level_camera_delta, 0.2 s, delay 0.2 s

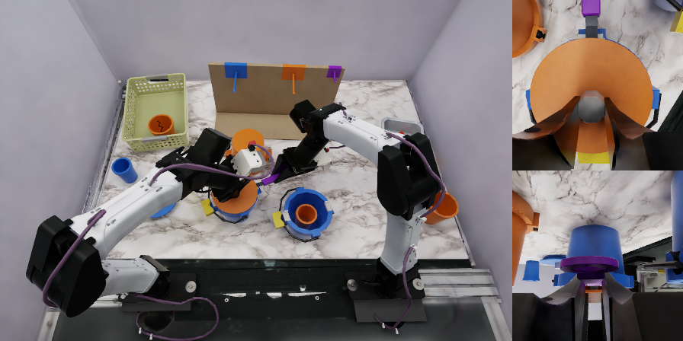R 68 751 402, -41 89 -20, 42 -1 -91, 18. L -57 720 346, 55 79 27, 42 1 -91, 26. Camera 852, 0 87 49, 100 0 0

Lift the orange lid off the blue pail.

R500507497496500507482 L499500498498500500474
